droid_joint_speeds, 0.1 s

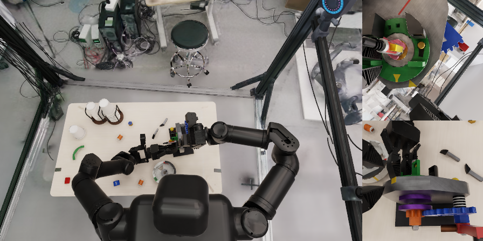R joints 92 -139 -79 -115 -161 20 -54, 357 0 172, 4 36 -93, 12 -93 -36, 28. L joints 124 135 61 -81 99 -32 -48, 368 35 75, 17 -99 0, -78 -13 62, 7. Camera 48 -5 1288, 38 0 -93, 0 -100 -1

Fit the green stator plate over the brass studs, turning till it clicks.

[0.00, 0.00, 0.00, 0.00, 0.00, 0.00, 0.00, 0.70, -0.02, -0.06, 0.00, -0.13, 0.06, 0.07, 0.08, 1.00]
